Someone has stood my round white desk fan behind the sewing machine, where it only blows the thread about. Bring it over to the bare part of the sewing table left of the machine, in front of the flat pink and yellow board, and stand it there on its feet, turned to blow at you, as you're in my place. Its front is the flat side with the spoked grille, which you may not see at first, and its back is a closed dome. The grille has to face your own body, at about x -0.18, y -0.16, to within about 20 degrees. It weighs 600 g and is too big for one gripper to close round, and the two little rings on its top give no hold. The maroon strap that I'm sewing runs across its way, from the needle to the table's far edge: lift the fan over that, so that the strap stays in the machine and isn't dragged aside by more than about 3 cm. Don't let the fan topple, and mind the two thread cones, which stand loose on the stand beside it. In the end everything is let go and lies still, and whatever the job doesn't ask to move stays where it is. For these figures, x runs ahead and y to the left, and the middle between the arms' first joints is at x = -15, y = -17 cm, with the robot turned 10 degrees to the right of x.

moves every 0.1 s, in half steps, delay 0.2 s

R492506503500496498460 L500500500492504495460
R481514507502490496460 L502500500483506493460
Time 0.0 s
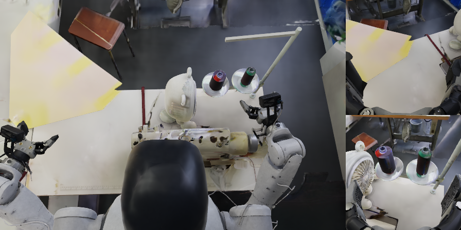C572 R577754352473525593596504527121e570781232 L378753319535529589593496465120e407772216

R469524510502484494460 L504504502473508490463e415448463
R465532511500480494460 L508504503469512485483e401430460
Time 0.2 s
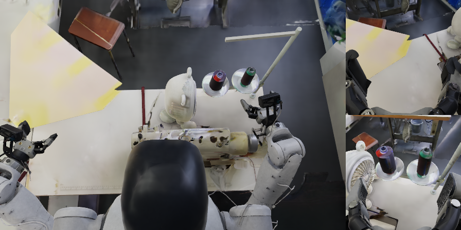C572 R575754352470524592595503531089e570781232 L378753319537532587593491463088e402770215

R459538515501476492460 L510512501463512485494
R455538516503472492460 L510512503463508483500
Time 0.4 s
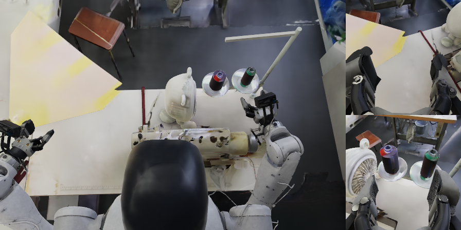C572 R571757353464525590593500537063e571781233 L379752320543538582590482461072e393764212

R455540514501472490460 L515506507465506481500e426428496
R457542513501474490466 L517504509467506481500e426420496
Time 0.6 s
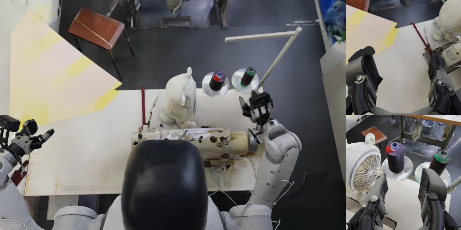C572 R566761355456525586588496547034e572780234 L380753320548546575588471461072e385758211

R457540511503474490482e544484506 L527516510465504481500
R459542511503474490500e556480506 L537522515468498479500
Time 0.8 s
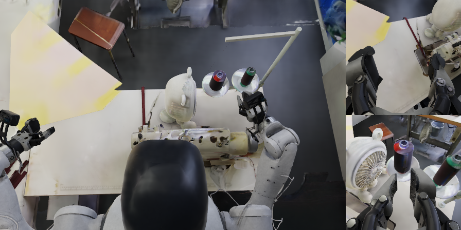C572 R562765356448526582583493555002e575780235 L382753321553550568584460463072e378751212

R463546505499474486500 L550528522472494480500e467454507
R463544505499476488500 L560532525474492480500e469454506
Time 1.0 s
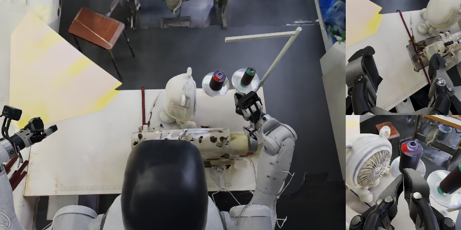C572 R557768357442526577577489562000e579778236 L386755322557554562581449470072e374746213

R477524506503484492500 L543532512479496488500
R480524504503486492500e548476506 L543530513483494487500
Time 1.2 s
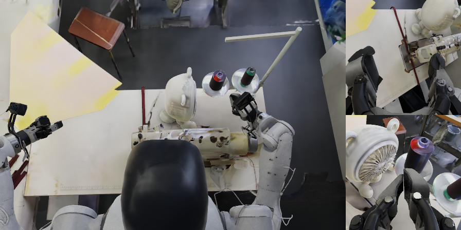C572 R554773357436529571571485569000e582777237 L392757326559554560577441478072e371742214

R476528502503482490500e560468507 L552530522483488485500
R480538498499484488500 L553530518485490487500
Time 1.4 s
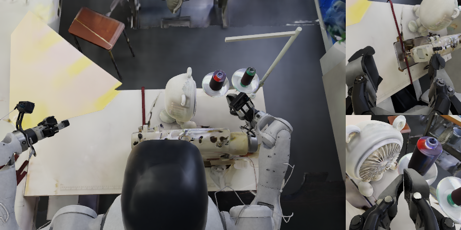C572 R551774358434528569567483572000e585775239 L395760327560555558575436483072e370741215

R480532498499484490500 L553528518485490487500e493494513
R478530498503482490500e531478517 L556532523483488485500e492496519
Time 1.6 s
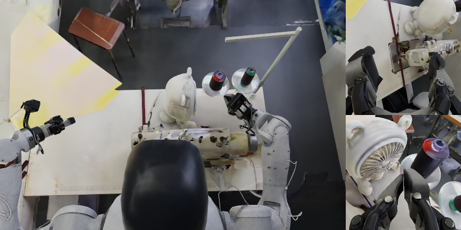C572 R549778358431532565562480576000e589773240 L401763329560556558572432491072e370740216

R480528500503484490500e539472515 L555534518483490487500
R482532497501486488500 L555534520483488487500
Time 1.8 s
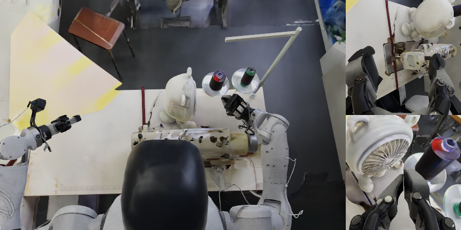C572 R547780358428533561556477579000e592771241 L406766332560556557569427499072e369740217

R482530497503484488500 L558534525483486487500
R482528497503484488500e528476520 L560534523485488487500
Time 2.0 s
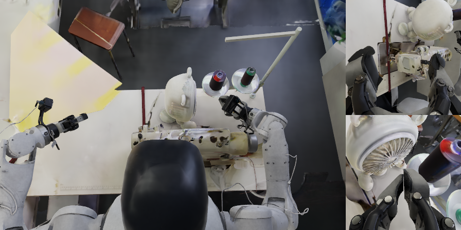C572 R545783358426536557551474582000e594770243 L411770334560556557565424507072e369741220

R484526497501486488500e538466521 L560534523485488485500
R489530493501484486500 L562536525483488485500
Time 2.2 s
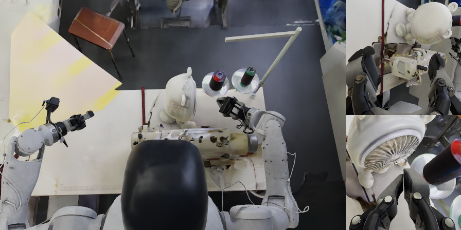C572 R543786357424537553545471584000e596768245 L417774336560557557561422514072e370743223

R486528495501484488500 L562536525483488487500
R486526495501486488500e522474524 L560534527485488487500
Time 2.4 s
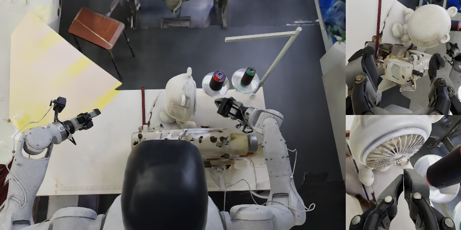C572 R542789356423541549539469587000e598765246 L423778339560557556556420522072e372746226

R488524495501486488500e528466524 L560536527485486487500
R493530493501484486500 L560538527483486487500
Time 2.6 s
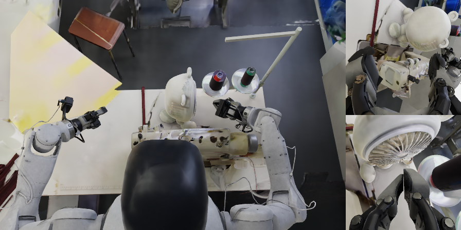C572 R540791356422543546533467588000e600763249 L428781341560558556551419530072e375750229

R494518498501490492500 L541522515491494491500
R492520497501490492500e516476519 L539522517491494491500
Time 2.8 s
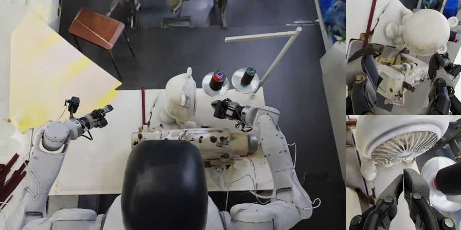C572 R539794355422547541526465590000e602761251 L434785344559559555545419537072e378754232

R488528495501488490500e518470526 L546532526485488491500
R493538493499486486500 L560540527483488489500
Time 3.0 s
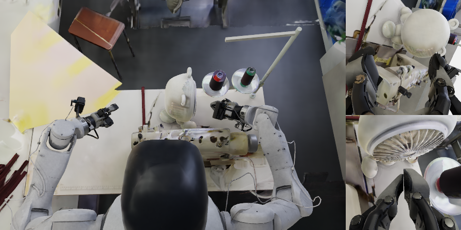C572 R538795355421548539523464591000e603759253 L437787346559559555542419541072e381758235

R494524498501490492500 L539522517491494491500
R492526499500490494500 L537526519489494493500
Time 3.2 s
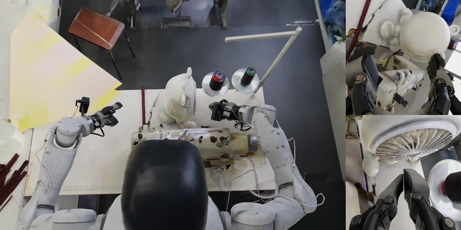C572 R537799354422552535517463592000e604757255 L443791348559560554537420548072e385761238

R488538495499486492500e503478532 L544536526483490491500
R486548495497484492500e503474540 L558540529481490488500
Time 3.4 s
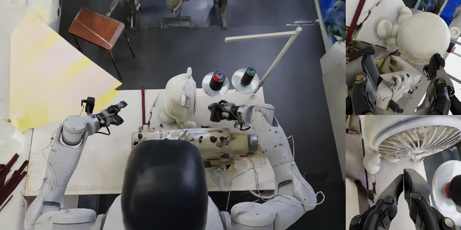C572 R537801354422553533513462592000e604756257 L445794350559560553534421551072e389763241

R498530498499490492500 L535524519489492493500
R498528500496492494500 L535526519489494493500
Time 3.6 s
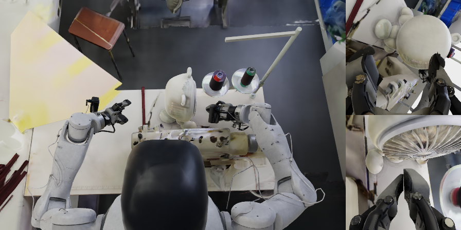C572 R535806353421556527506463593000e604754260 L451798353560562551529424558072e393766244

R492536499496488496500 L542538525483492493500
R490546497494486496500e487484541 L554544530479490492500
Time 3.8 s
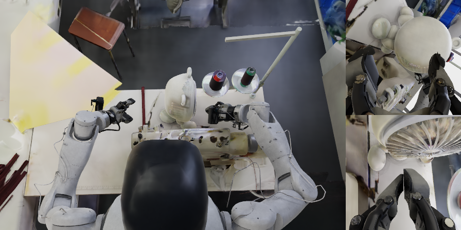C572 R535808353422558525503464593000e603754263 L454800354560562551526425562072e397768247

R494528500496492498500e497478532 L536526521486494495500
R498526500496492496500 L535528519486494495500e521498534
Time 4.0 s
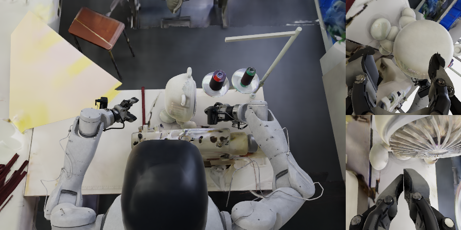C572 R533813352421559520498466594000e602753266 L459805357559565548521430568072e402769250

R498532500496490498500 L538540527480492496500e533496545
R494540498494490498500 L550548530478492496500
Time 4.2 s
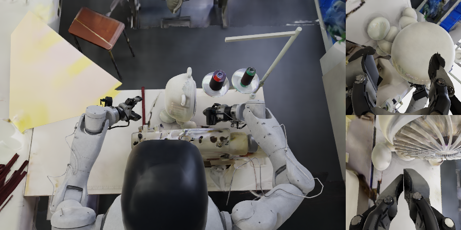C572 R534815352422560517495467594000e601751269 L462807359560565547518432572072e405769254

R496526500496494498500 L532526521486494497500
R496522502496494498500e488484529 L531530519484494499500
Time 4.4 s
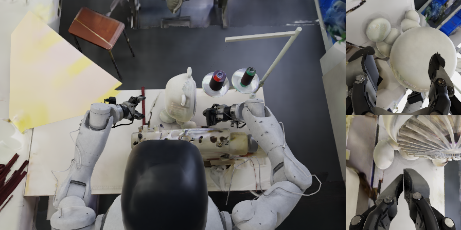C572 R533819352421560513491469595000e599751271 L467812362559568543515438577072e409769258

R496526502496494498500e485482533 L532538527482492499500
R500528500496492496500 L538534525482494497500e534482549
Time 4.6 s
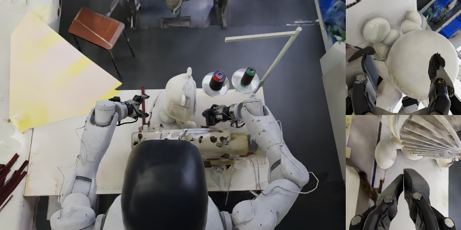C572 R532821352421561511490470595000e598751273 L469814363559569541513441580072e413769261

R498522500498494498500 L530530521484494497500e523480544
R498512502 L515518513492498499500
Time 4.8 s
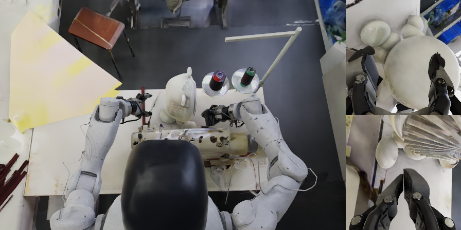C572 R532824352422562507486471595000e596750277 L473819366559572537510448585072e417767266

R498510500498498500500 L513514509494498500500
R498510500 L513514511492498499500
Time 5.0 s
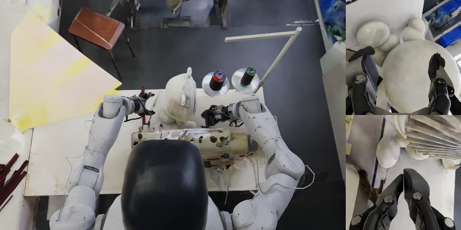C572 R532825352422562506485472595000e594750278 L475821368559573536508451587072e419766269

R500512500498498498500 L517514511492498499500
R500510500e493486517 L513510511494498500500
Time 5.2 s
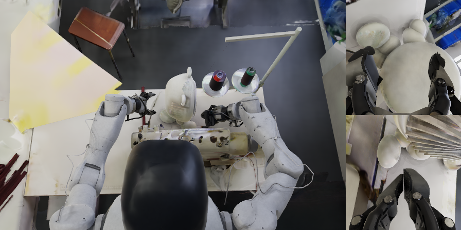C572 R532826352422562505485472595000e593750279 L476823369559574534507453588072e420765271

R498506500500498500500e495484518 L511510507
R502508500 L509508507496498500500e499486516
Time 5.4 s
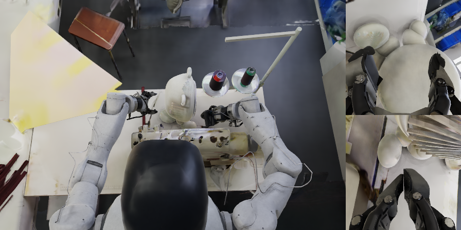C572 R531827352421561505485473595000e593749280 L477824370558574533507455589072e422764273

R502506500498498500500 L508508505e497486518
R498506500 L502510506496500504500
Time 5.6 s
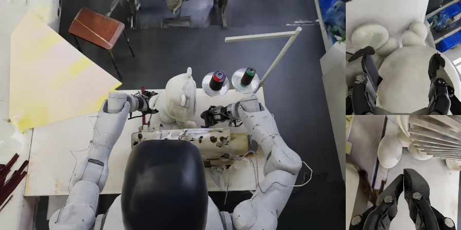C572 R532828352422562504484473595000e592748281 L479824370559574532505457590072e423763275

R500506500 L504510506
R500504500 L508504505
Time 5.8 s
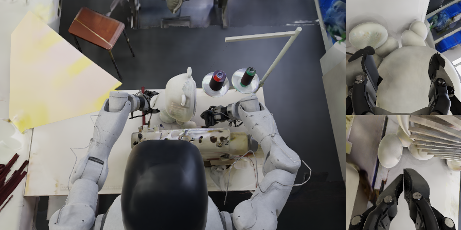C572 R532828352421562503483474595000e592748282 L479826371558575532505458590072e423762276

L504502500
hold
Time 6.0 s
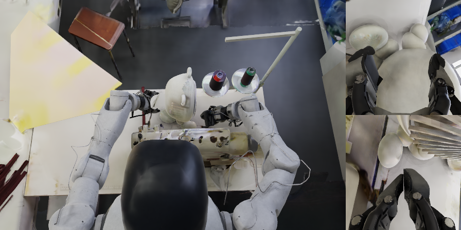C572 R532828352421562503483474595000e591748282 L479826371558575531505458591072e423761277

hold
hold
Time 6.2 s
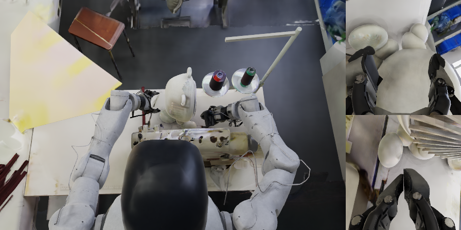C572 R532828352422562503483474595000e591748282 L480826371558575531506458591072e424761278

R498502502502498498540 L504502500
R498504504504496498540 L506502500
R496504506506496500540 L510504501
R495506508508496501540 L512506501
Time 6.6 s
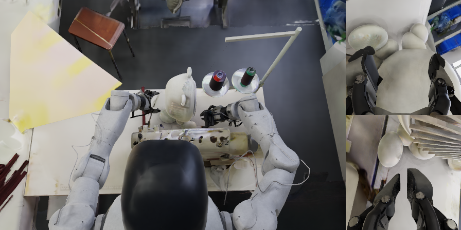C572 R531829352422562503482473595019e591748282 L480826371558575531506458591072e424761278

R495506508508494499540 L514508501
R495506508508494499540 L514508501
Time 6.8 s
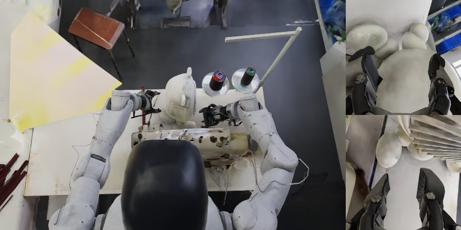C572 R531829353421562504481470593055e589748283 L481827371558575531505458591072e425761278

R495506510510496499540 L514506501
R497508508508496499535 L514506501e499492510
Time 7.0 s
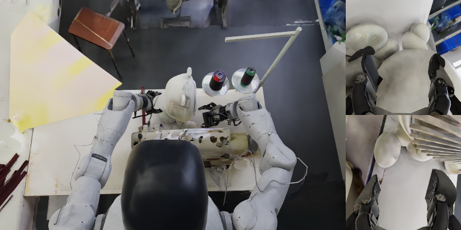C572 R530830354422562504478467592084e588748284 L483828371558575531505458591072e426760278

R495506508508494501521 L514506501e497490510
R495506508508496501508 L506508500
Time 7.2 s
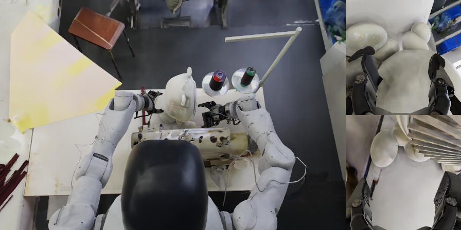C572 R530830354422562505477464591105e588749284 L484828371559575531505458591072e426760279

R492504505 L510506501
R488504501 L516504501
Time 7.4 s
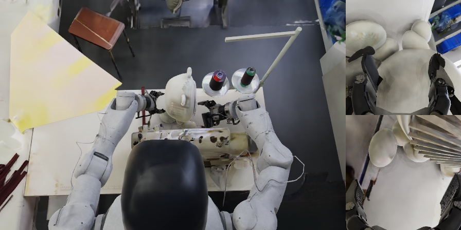C572 R529831355421561505476461589119e586749285 L486829372558575531506458591072e426759280

R482502499 L518502501
R480500498 L514502501
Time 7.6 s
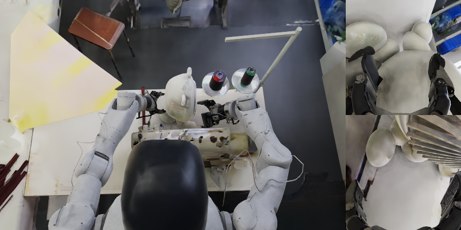C572 R529831356422562506475461589119e586749285 L487829372558575531506458591072e427759280

R482498499 L514498501500500498500
R484498499e495494508 L514496499
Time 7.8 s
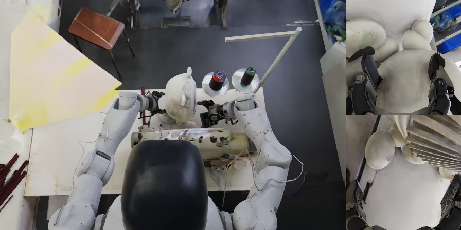C572 R527831356422562506475461589119e585749285 L489829372558575531505458591072e429759280

R490498499e495494508 L510496501
R494498500500496500500 L512492499e496494506
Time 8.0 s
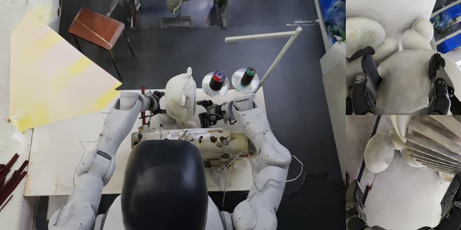C572 R525831356421561506476461589119e585749286 L490829372558575531505458591072e429759281

R492496499 L512490501500500496500e491494507
R492496501 L510490503
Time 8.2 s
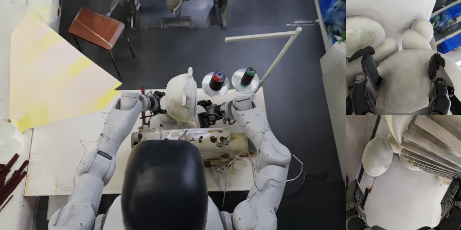C572 R525831355421561505475461589119e585749286 L491829371559575531504459591072e429758281

R490494499 L514488503
R486492499502498504500 L518484501500502494500
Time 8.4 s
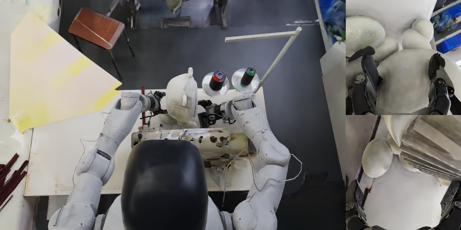C572 R525831356421562505475461589119e585748286 L490829371559575531505459591072e428758281

R486494499 L518484501500502494500
R488494499 L516486501
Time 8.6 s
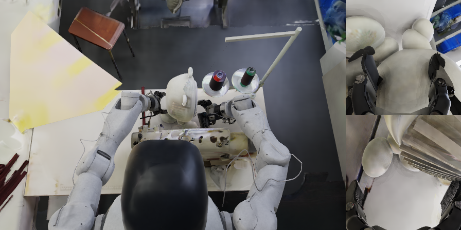C572 R525831356421562505475461588119e585748286 L490829371559575531505459591072e428758281

R488496497 L516488501
R486494497 L516488501
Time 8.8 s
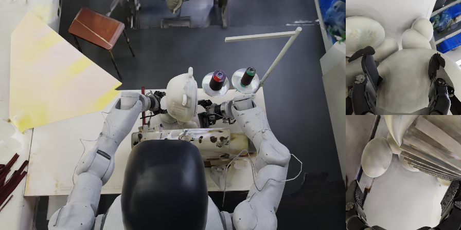C572 R525831356421561505475460588119e585748286 L491829371559575531505459591072e428758281

R486494497 L516488501
R488494497 L516486501
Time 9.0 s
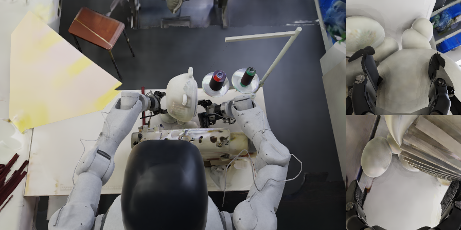C572 R525831356421561505475460588119e585748286 L491829371559575531505459591072e428758281

R488496499 L516486501
R488496499 L516486501
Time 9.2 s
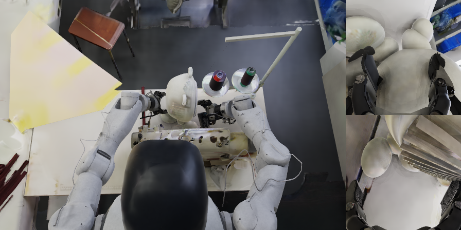C572 R525831356421561505475460588119e585748286 L491829371559575531505459591072e428758281

R488496497 L516488501
R488494497 L516488501
R488494497 L516488501
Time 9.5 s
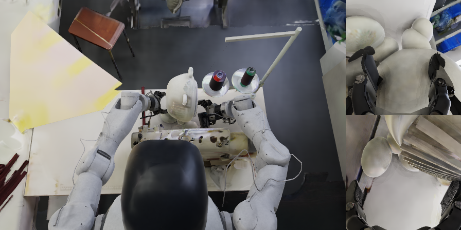C572 R525831356421561505475460588119e585748286 L491829371559575531505459591072e428758281

R488496499 L516488501
R488496499 L514488501
